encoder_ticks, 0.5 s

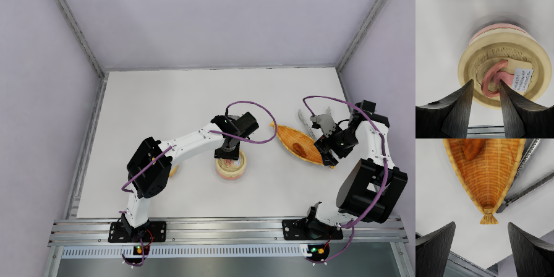R joints -24 83 62 -63 -17 -65, 237 -390 99, 21 21 -95, 67 -74 -2, 71. L joints -55 114 94 -58 -15 -45, 249 -14 81, 33 -2 -94, -14 -99 -3, 32. Camera -172 36 968, 49 2 -87, -1 -100 -2
1776,2994,2757,1333,1858,1311,71,1425,3342,3116,1390,1877,1538,32

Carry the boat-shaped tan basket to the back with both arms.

1776,2994,2757,1333,1858,1311,70,1429,3398,3350,1301,1958,1422,38
